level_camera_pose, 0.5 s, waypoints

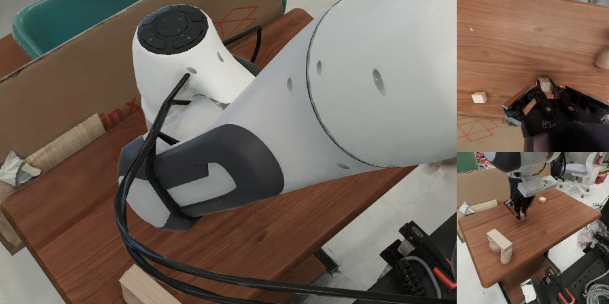R -55 797 381, 0 100 0, -68 0 -74, 29. Camera 822, 0 88 48, 100 0 0
R486699345500600500432500426029

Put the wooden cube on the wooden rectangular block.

R484678338501600500433500426000
